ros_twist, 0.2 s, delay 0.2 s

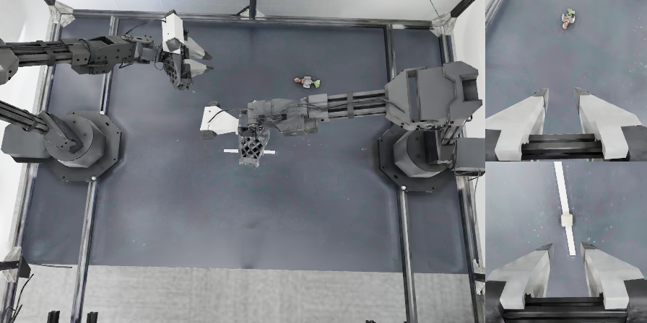R 5 -5 83, 0 0 -100, 99 -12 0, 28. L 198 117 141, 13 -85 -51, -99 -15 0, 27. Camera -226 18 899, 22 0 -98, 3 -100 1

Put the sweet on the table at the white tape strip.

finished: true
